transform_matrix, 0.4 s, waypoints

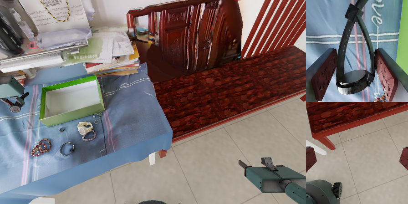R 352 -408 30, 63 2 -77, 2 -100 -2, 86. L 601 628 100, 1 2 -100, 23 -97 -1, 36. Base. Camera 211 0 653, 58 -1 -81, 0 -100 0
right matrix: 0.774 0.016 0.633 0.352 0.000 -1.000 0.025 -0.408 0.633 -0.019 -0.774 0.030; gripper: 0.086
left matrix: 0.973 0.232 0.014 0.601 0.232 -0.973 0.016 0.628 0.018 -0.012 -1.000 0.100; gripper: 0.036
base: 0.000 0.000 0.000

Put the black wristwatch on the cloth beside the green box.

right matrix: 0.774 0.017 0.633 0.352 0.001 -1.000 0.025 -0.408 0.633 -0.019 -0.774 0.030
left matrix: 0.948 0.320 0.002 0.597 0.320 -0.948 0.004 0.635 0.003 -0.004 -1.000 0.092; gripper: 0.000
